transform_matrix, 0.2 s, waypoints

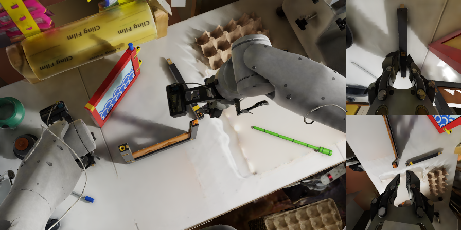R 450 -179 195, 13 31 -94, 97 -25 5, 15. L 529 146 18, 26 4 -96, 12 -99 0, 17. Camera 200 2 1063, 28 -12 -95, -39 -92 0
right matrix: 0.219 0.967 0.132 0.450 0.918 -0.250 0.308 -0.179 0.330 0.054 -0.942 0.195; gripper: 0.015
left matrix: 0.957 0.119 0.263 0.529 0.114 -0.993 0.036 0.146 0.265 -0.004 -0.964 0.018; gripper: 0.017

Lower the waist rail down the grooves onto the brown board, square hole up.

right matrix: 0.399 0.872 0.283 0.455 0.783 -0.485 0.391 -0.252 0.478 0.066 -0.876 0.202
left matrix: 0.959 0.122 0.255 0.528 0.117 -0.993 0.034 0.146 0.257 -0.003 -0.966 0.019; gripper: 0.004
